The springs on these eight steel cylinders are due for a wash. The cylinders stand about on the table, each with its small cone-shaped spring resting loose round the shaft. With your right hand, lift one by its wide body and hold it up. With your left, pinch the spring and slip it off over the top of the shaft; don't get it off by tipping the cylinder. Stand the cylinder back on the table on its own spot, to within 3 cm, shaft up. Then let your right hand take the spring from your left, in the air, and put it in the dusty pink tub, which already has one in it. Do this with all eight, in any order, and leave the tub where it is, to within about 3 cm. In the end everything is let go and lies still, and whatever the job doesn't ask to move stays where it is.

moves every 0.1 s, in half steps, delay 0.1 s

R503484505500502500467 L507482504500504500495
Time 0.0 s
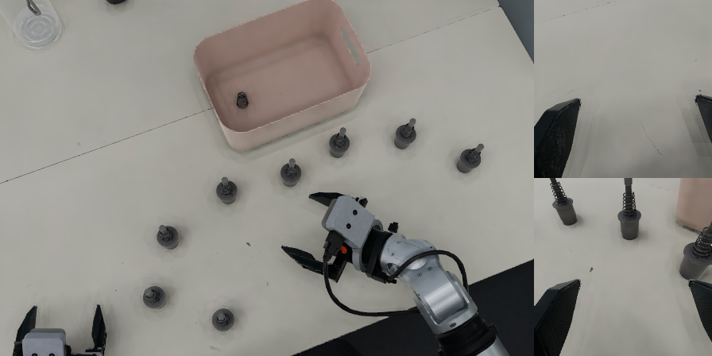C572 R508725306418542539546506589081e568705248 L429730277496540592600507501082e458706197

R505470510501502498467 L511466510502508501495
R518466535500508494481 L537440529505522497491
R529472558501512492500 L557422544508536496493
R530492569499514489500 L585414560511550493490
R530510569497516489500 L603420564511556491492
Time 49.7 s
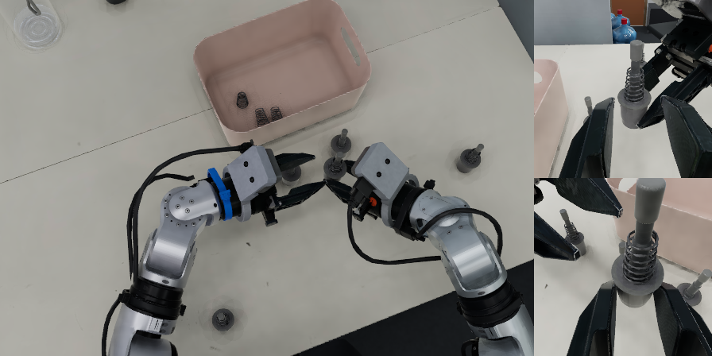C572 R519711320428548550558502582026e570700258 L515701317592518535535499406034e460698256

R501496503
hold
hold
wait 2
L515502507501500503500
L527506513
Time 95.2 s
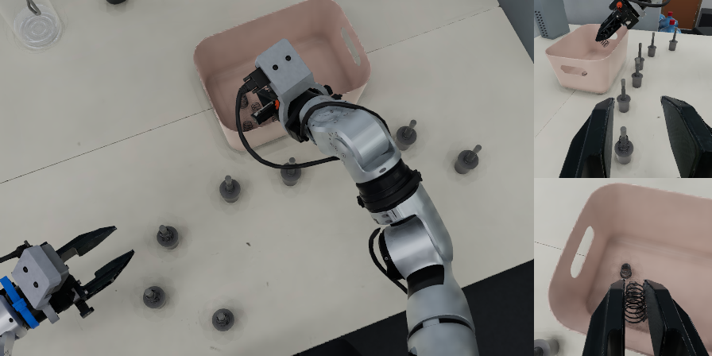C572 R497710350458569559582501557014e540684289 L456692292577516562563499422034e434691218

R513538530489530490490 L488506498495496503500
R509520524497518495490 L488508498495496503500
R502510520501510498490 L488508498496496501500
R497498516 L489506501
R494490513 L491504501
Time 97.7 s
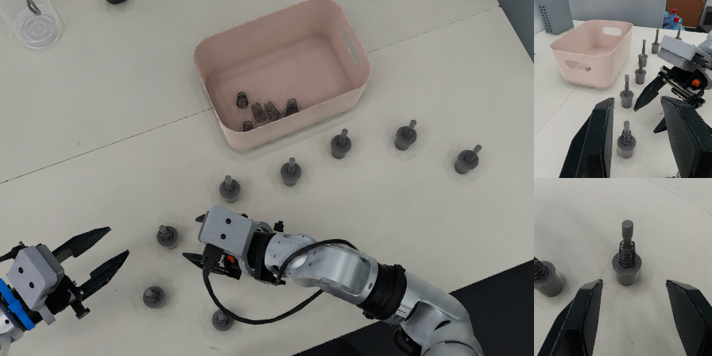C572 R471724299417549526530501595047e550704270 L454693292576517563564498423034e433691218

R493494496
R494492498
R494492498
R494492498
R496492499
R496496499
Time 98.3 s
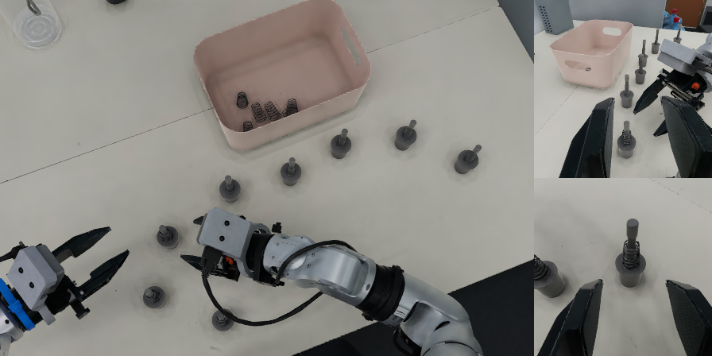C572 R470724299416549525529501596047e550704270 L454693292576517563564498423034e433691218

R498496499
hold
hold
hold
R491510501
R482520504
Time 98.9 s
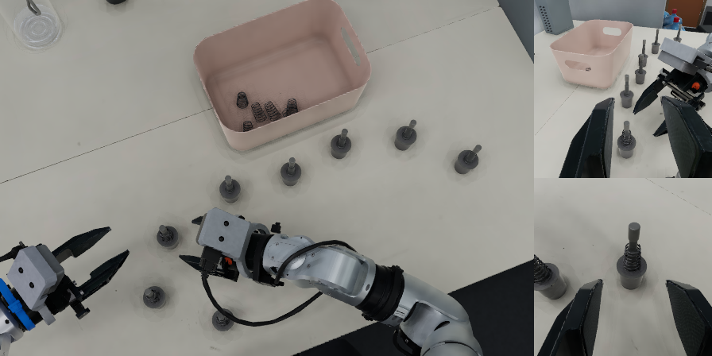C572 R470723299416548525529501596047e548705270 L454693292576517563564498423034e433691218

R472538509
R466550512
R470550513
R475544511
R485532508
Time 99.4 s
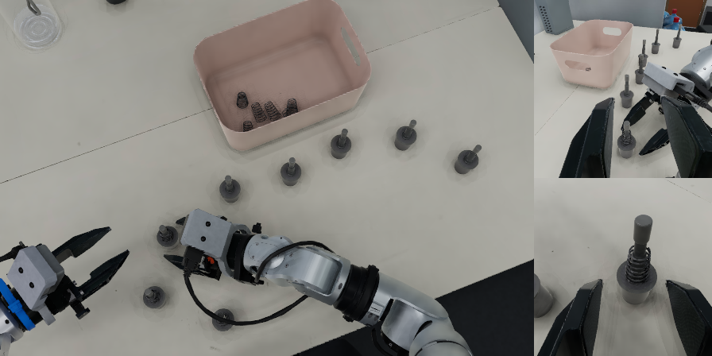C572 R463732301416548525529501596047e543705270 L454693292576517563564498423034e433691218

R488524504
R492516504
R493512502
R496508501501500498464
R496506499501500498464
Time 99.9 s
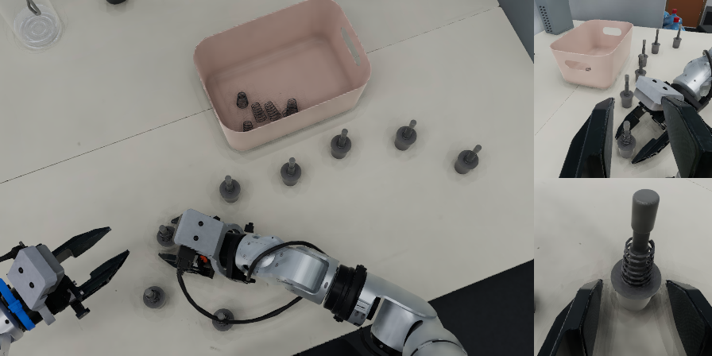C572 R461735302416548525529500596035e540705270 L454693292576517563564498423034e433691218

R496504499500500500477
R498504499500500500487
R501490498500500500487
R503478499501498498487
R519454500500492500490 L515506507500504500500
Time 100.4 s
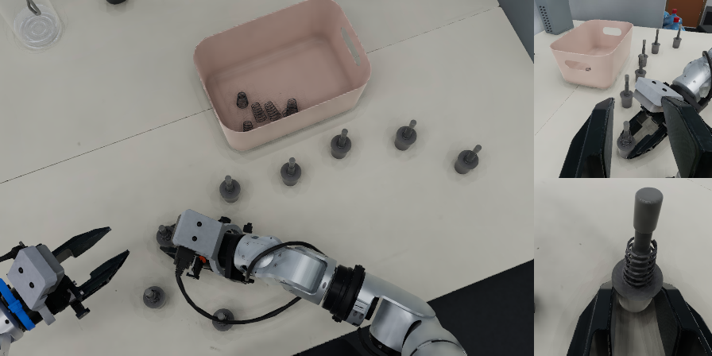C572 R461734302417549525528500596026e542704271 L454693292576517563564498423034e434691219

R530434506499486502490 L530514512499508502500
R546416507499478504490 L557526525499514502500
R553408505497472503490 L575536536499516502500
R551414505497474503490 L578534537499516502500
R542424501496476505490 L569532534499512504500
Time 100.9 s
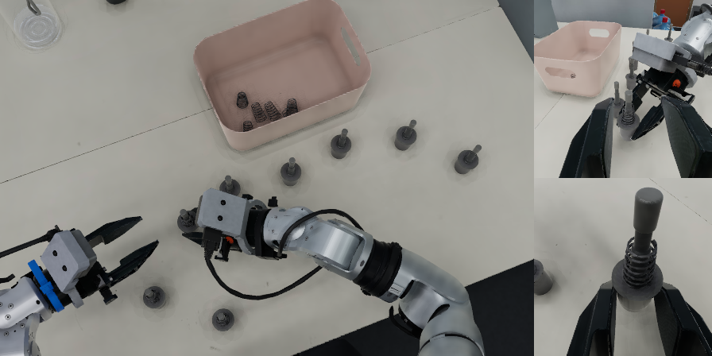C572 R471721304415550514516499599026e549700276 L464697297581517557558498418034e435694224

R529444501496484505490 L549524525499506502500
R521458505499490504490 L536516518
R511474504499494504490 L520506511
R504484506 L511500506
R502488507 L508498503
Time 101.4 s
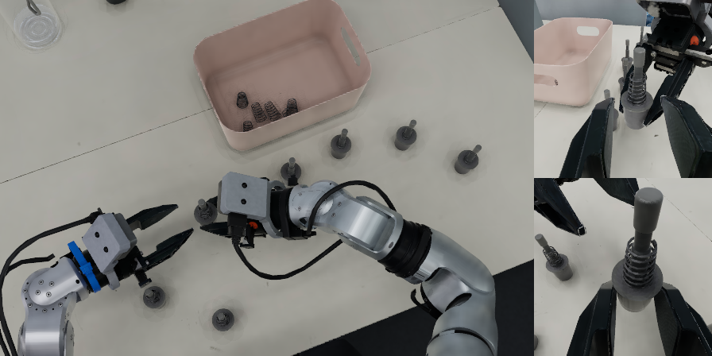C572 R476713304413550503504501600026e555694280 L473701301582518554555498417034e438697229

R501488509 L506498502
R501490509 L506496502
R501490509 L506496502
R502492507 L504498501
R501496504
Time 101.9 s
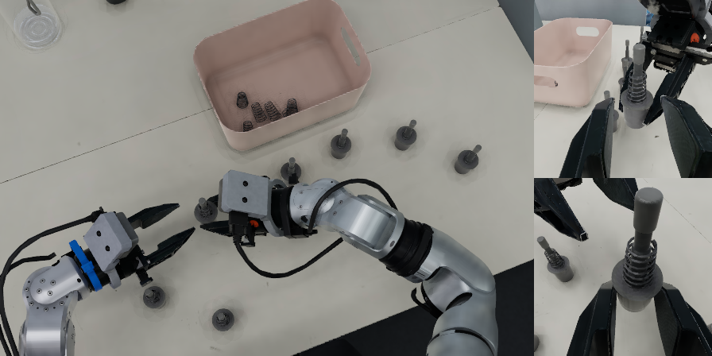C572 R476711304413549504505501600026e555694280 L473701301583518554555498416034e438697229

hold
hold
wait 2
L514506509502502501500
L526512517503502499500
L529516520
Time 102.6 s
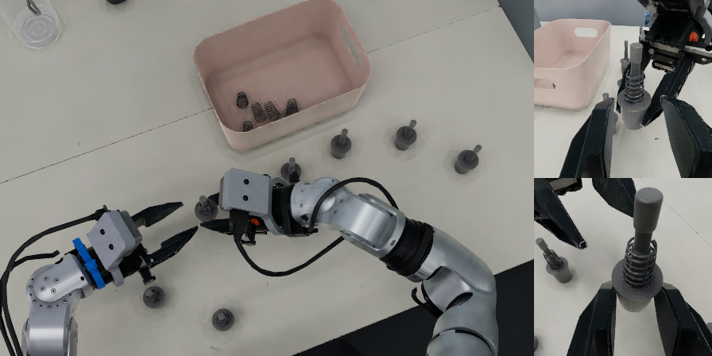C572 R477711305413548504505501600026e555694280 L475701302583517553554498416034e439698230

L526516517
L519512513502500501500
L514508509
L506504506502500501475
L505502504500500500475
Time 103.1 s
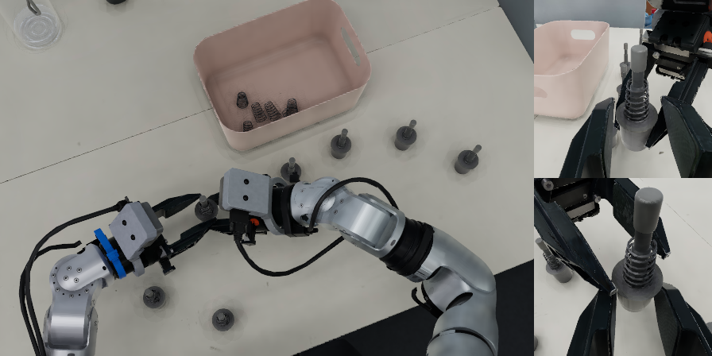C572 R477711305413548504505501600026e555694280 L480703305583516553554499416022e442700234

L502500501500500500487
L502500501500500500492
L502488501500500500493
L502478501500500500493
L503456499
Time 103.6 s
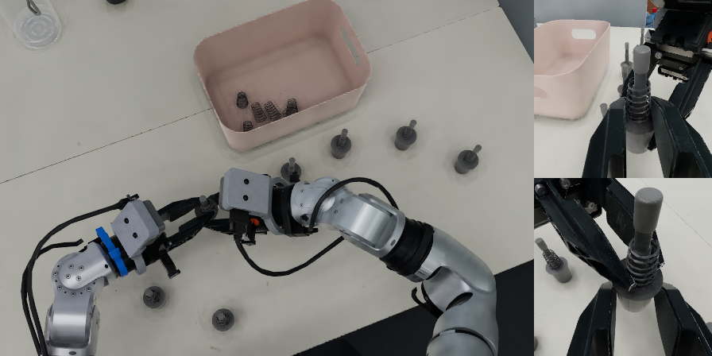C572 R476711305412548504505501600026e555694280 L480703306583518553554499416017e441699234

L503438499
L503430497
L501434496
L501448498
L501462498
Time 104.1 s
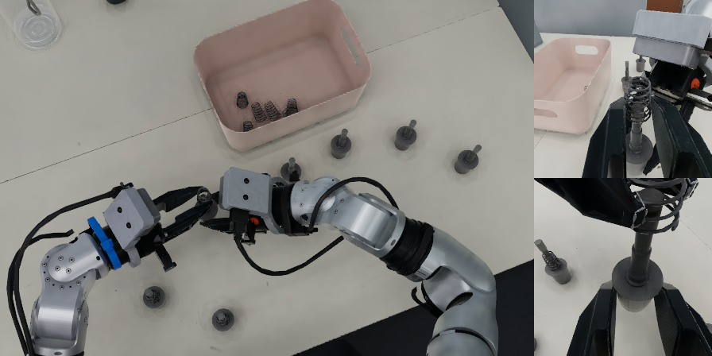C572 R476711305412548504505501600026e555694280 L480690306583517553554500416017e438695236

R491512497500504500490 L483474488
R482522496500508500490 L465478478
R466546493500518500490 L437478460503500497490
R455564495501524498490 L421478446504500493490
R448576493503526497490 L419474447508498488490
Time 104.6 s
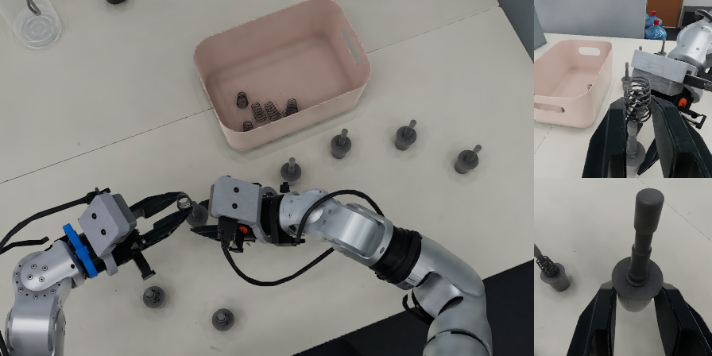C572 R471717302413547510513503599026e550698277 L471687300583517553554498416017e435692232

R447578495504528495490 L424470456510498484490
R457572496504524495490 L443474468511498487490
R468562496503518497490 L456478479510498489490
R482548498505510497490 L477486488506498494490
R487536496 L487492494
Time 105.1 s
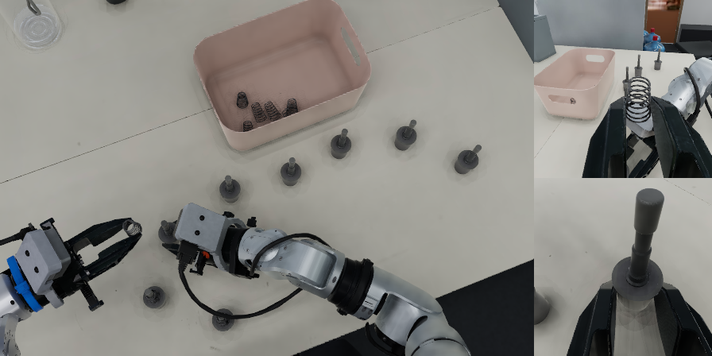C572 R462731302416549524529501596026e542704271 L460683294584507555555499416017e434691224

R493524496 L493496496
R496518494 L494498498
R496510492 L496498499
R494506492 L496498499
R493502489500498500528 L496498499
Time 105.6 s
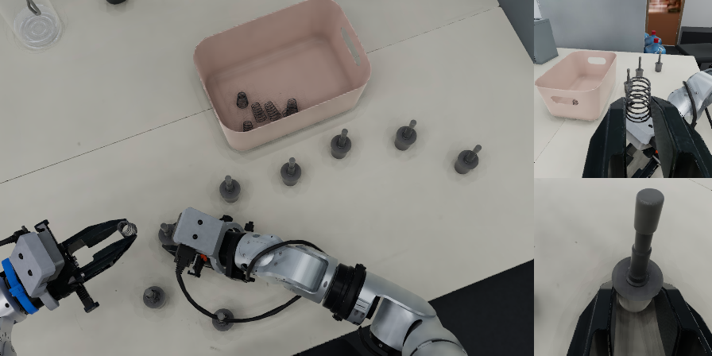C572 R461735303417549526530500595026e540705270 L460683293583506555555499416017e434691224

R495500490500498500528
R504494489500498500519
R513488487
R530474491501496503500
R542462493501494504500
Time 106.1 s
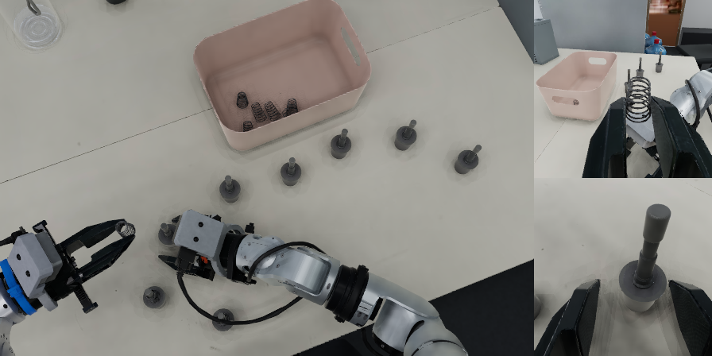C572 R463732302416548526529499596051e544705270 L459683293583506555555499417017e434692224

R560444497503488511500 L513508506500506500490
R571432501502482518500 L527514513500510500490
R588420508503478522500 L558530528500520500490
R595410511504476527500 L580544537497526501490
R599404512503476528473 L602556547497534503490
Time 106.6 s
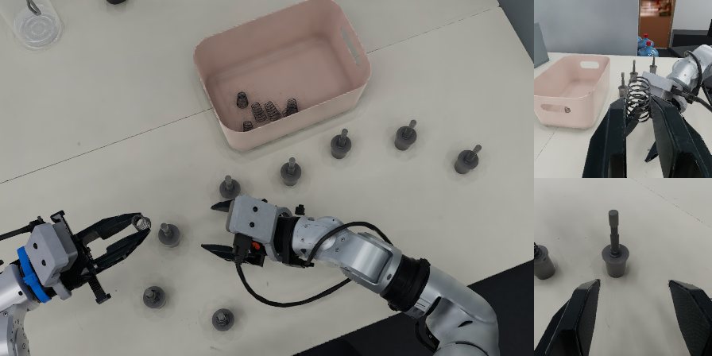C572 R482719304409539516517499598051e560700270 L468685297588503547547499412017e437693231

R596400515502476530473 L614564551496536505490
R580404519502478530484 L611560548496534505490
R571412522503480528500 L600556542498528506490
R554428522501484523500 L582544532498522506490
R542438520499488521500 L572536524500516506490
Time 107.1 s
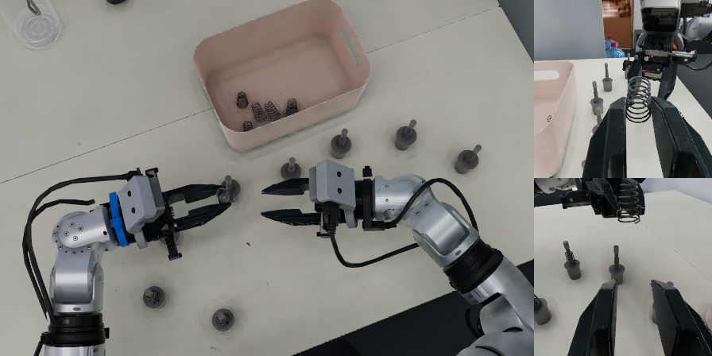C572 R498700307402519499499499600025e571693269 L490695307597503525525498403017e446696247

R518458516499492515500 L552522515500510506490
R502474513499496510500 L543514510501508504490
R499488508 L526504504501506504490
R503496505 L518500502503504505490
R505500504 L513498498503504505490
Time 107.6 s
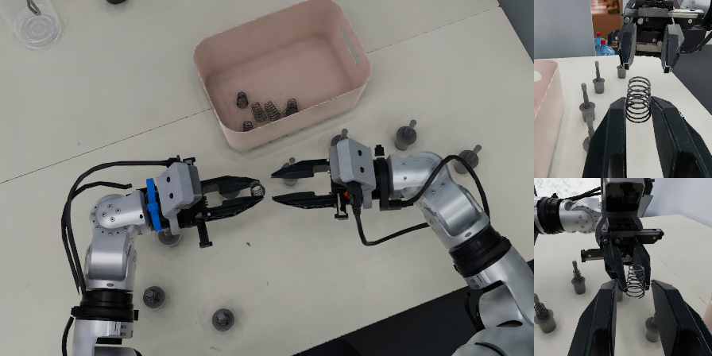C572 R499694309401512494494499600025e570692271 L497699310598505522522497402017e451696252

R505500504 L511498497503504503490
R504502506 L511496497503504503490
R504502506 L511496497
R504502506 L511496497
L507498498
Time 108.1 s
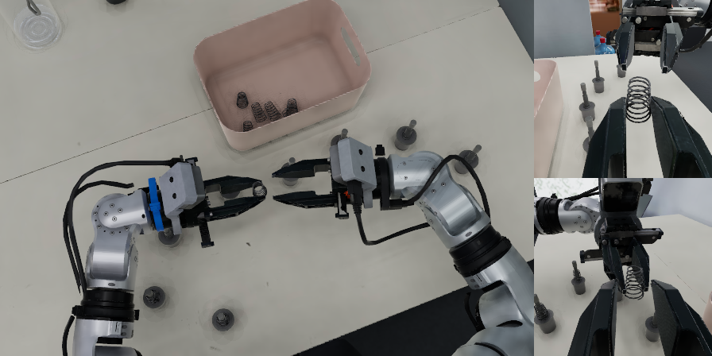C572 R499694309401512495495500600025e570692271 L498699309598506521521498402017e451696252

L504498499
hold
hold
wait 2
R490502499501500498500
R478506497499500496500
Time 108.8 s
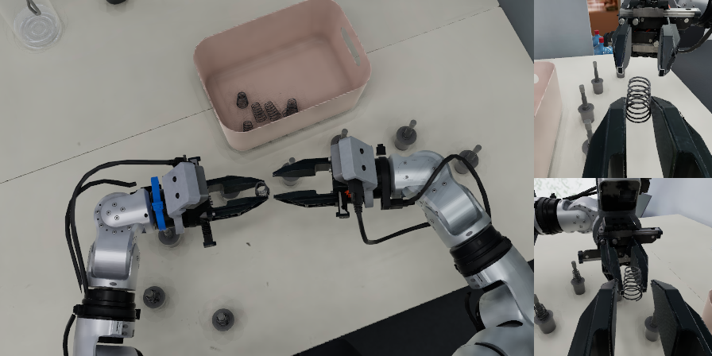C572 R500694309401512495495500600025e570692271 L498699309598506520520498402017e452696252

R470508496
R470508494
R478508497
R482506496
R486504497
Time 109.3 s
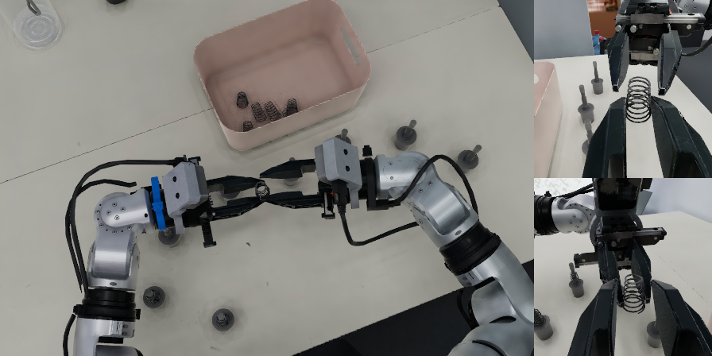C572 R495695309401513495495501600025e568692272 L498699309598506520520498402017e452696252

R488502498
R492502497503498499482
R497504497501498498482
R497502497501498498491
R496502499501500498493
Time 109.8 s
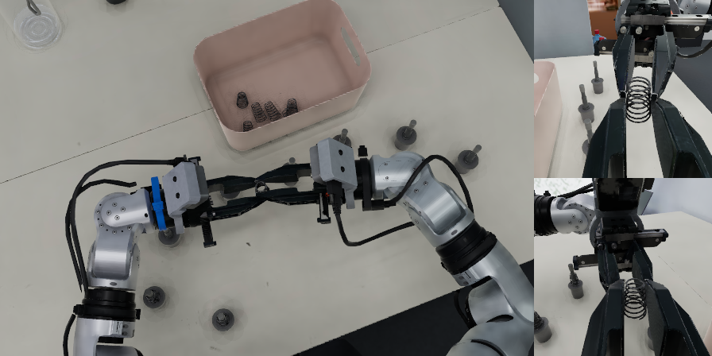C572 R494695309401514495495500600015e568693273 L498699309598506520521498402017e451696252

R496502499501500498493 L498500499500502500518
R496502499501500498493 L496500501500500500518
R506496508501504496490 L482498496500498500512
R516488520502510494490 L470498490
R524488548500526487490 L441492476497492501500
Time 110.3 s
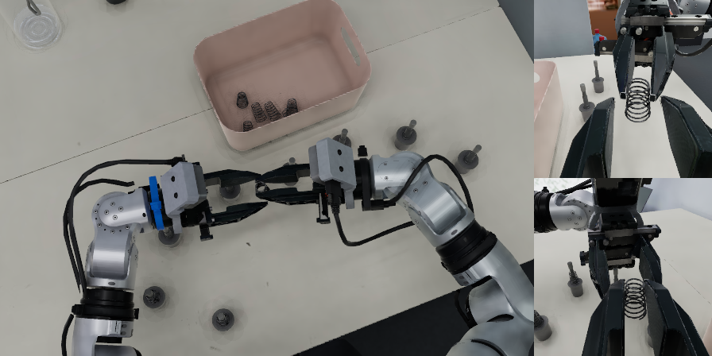C572 R495696310402517497497500600014e568691274 L496698309598507521521499402033e449696250

R523486569499538483490 L419488464497486501500
R522494592495552477490 L397480449497482503500
R522500604492560472490 L388472439499478504500e433480410
R524508609489564471490 L385468434499476504500e437470405
R530516611485566470490 L389464435499476502500
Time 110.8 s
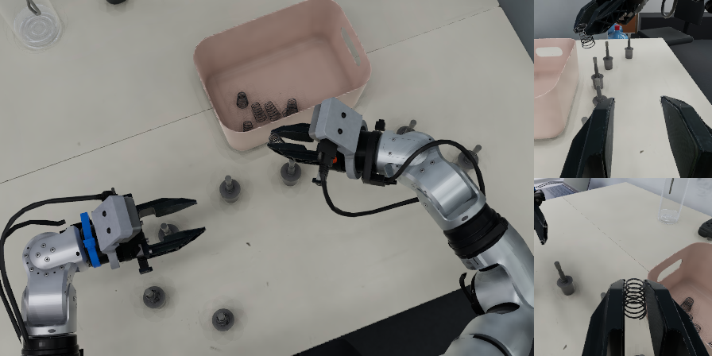C572 R499694330412534533534499594014e566686279 L472697298593514534535497406033e438694236

R534532606479566470490 L401466444501478503500
R536542599476566471490 L407468450501478503500
R540558587473566474490 L423472459501482503500
R545568579473566474490 L431476466501484503500
R546570564475560479490 L449482476501486503500
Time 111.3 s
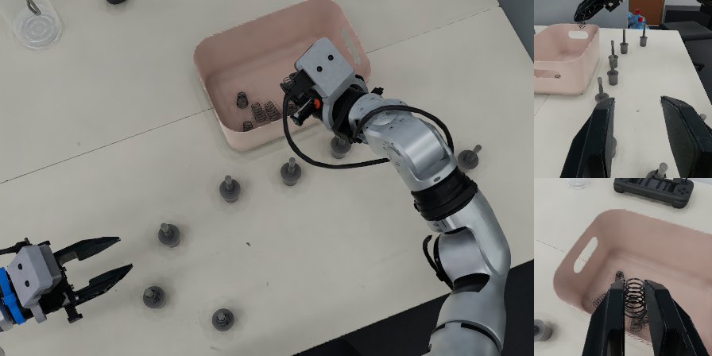C572 R505702350444557560574501567014e555682287 L454691287587517547548498412033e432687222

R545568555479554482490 L458488482500488500500
R534558543484540486490 L474492489500492500500
R526548534489530490490 L480496496500494500500e495482490
R517532525494518492490 L486498497e494482492
R507520517497510495490 L488502498
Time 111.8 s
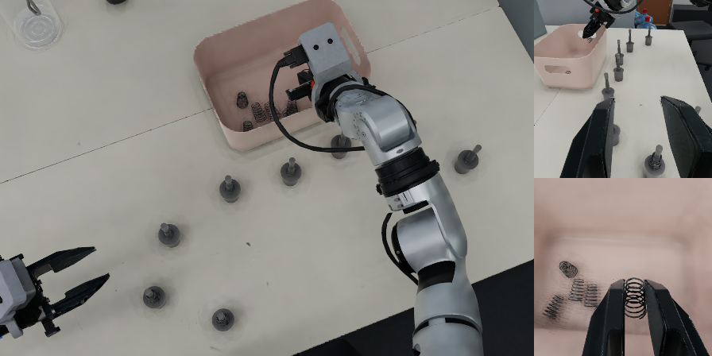C572 R512715358469570564591501542014e544681290 L450690285585517550551499414033e431685218

R501508511 L490502499
R497502508 L488502498
R494494504505498497535 L490500499
R492492504505498497535 L494498500
R485484495504490499525
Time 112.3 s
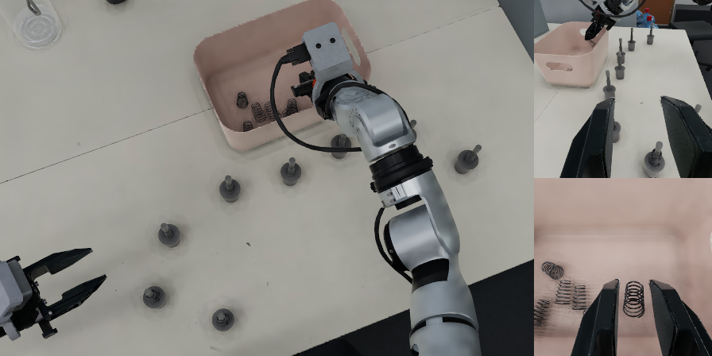C572 R513716360471571565592501540041e543681290 L449690285584517551552498414033e430684218

R479480487504486499507
R465466465504472499500
R458454450504462501500 Le497486497
R442446428504448501500 Le495486496
R430446413503440503500
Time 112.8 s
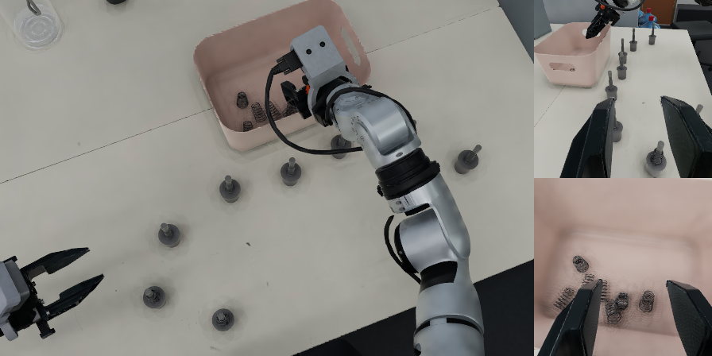C572 R506709353458568560581500558048e547681289 L449690284584518551552498415033e430683218

R427460397503434503500
R429474390503434503500
R432492382503434505500
R433504378502436507500
R437516380503436509500
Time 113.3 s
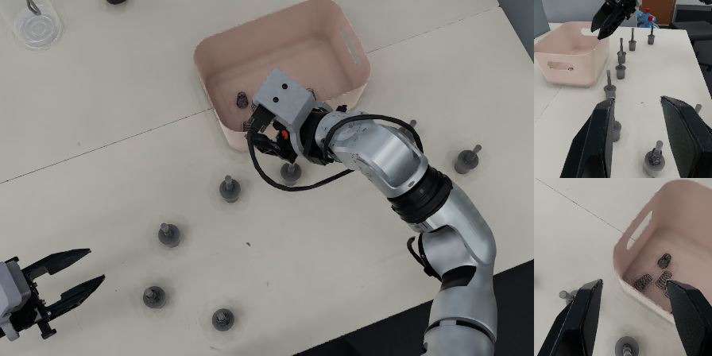C572 R491704329432566533545501590048e553682288 L449690285584517551552497415033e430682217

R437520380503438509500
R440528383503438509500
R441534387503440509500
R442542390501440509500
R445544393501442509500 Le496488499
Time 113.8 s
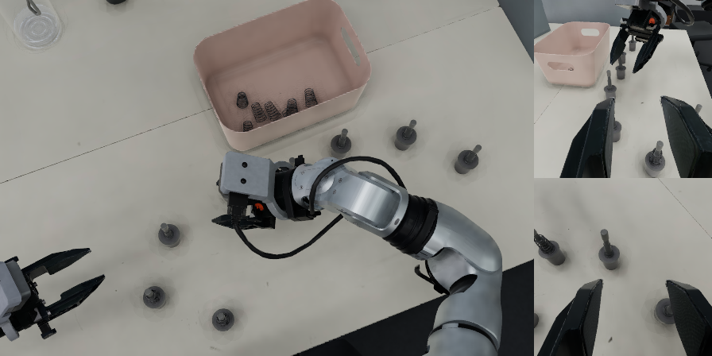C572 R478711303420561497498502600048e554687285 L449690285584517551552498415033e430682217

R451544408502448507500 Le496486499
R457544420501456504500
R466542438501466504500
R470536450501472504500
R477528469501482503500
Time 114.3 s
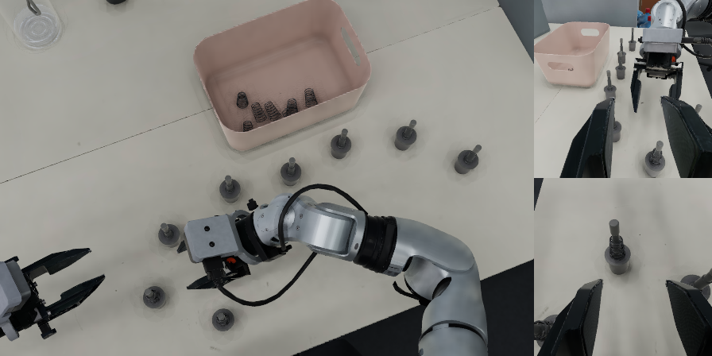C572 R469720285423557471466502594048e548691284 L449690285584517551552498415033e429680217

R484524480500490500500
R490512492
R494502498
R496498501
R496496499
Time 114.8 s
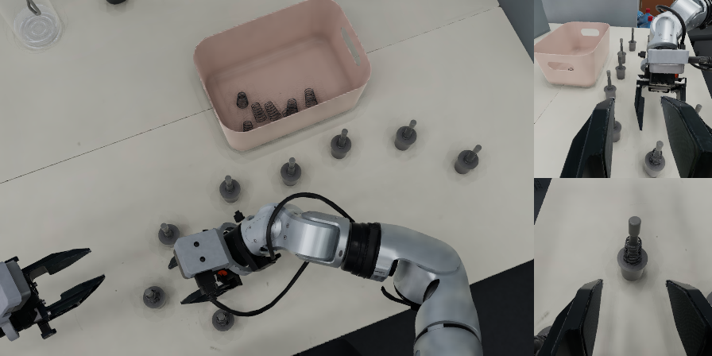C572 R467724283425558468462502592048e545693283 L449690285584517551552498415033e429680217

R496498499
R496496499
R496496499
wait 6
R489516496
R475532492
R467548487499500502500
R467558487
